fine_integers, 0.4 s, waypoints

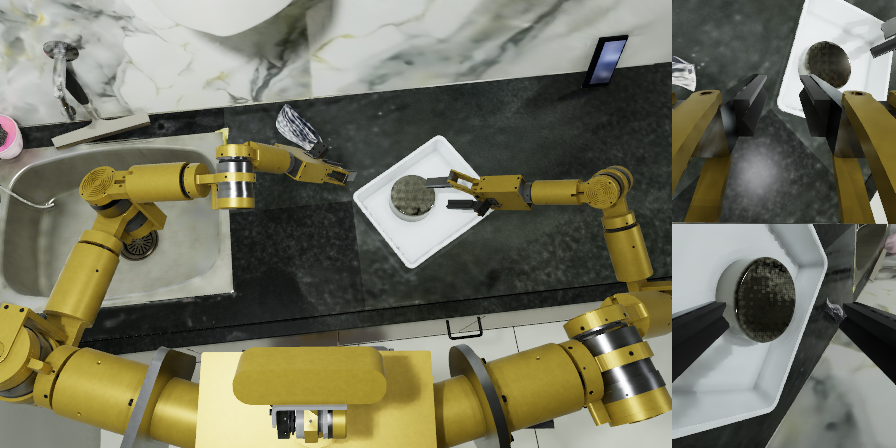R 438 -268 111, 25 72 -65, 24 60 76, 89. L 466 -45 190, 27 -50 -82, -61 -75 25, 29. Camera -34 -29 1328, 31 0 -95, -1 -100 -1
43785,-26772,11064,4961,26964,12582,8928,46581,-4452,19030,25351,-8045,5950,2938

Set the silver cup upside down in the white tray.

43786,-27872,15130,4853,26901,12549,9064,46580,-4463,19034,25346,-8051,5952,2958
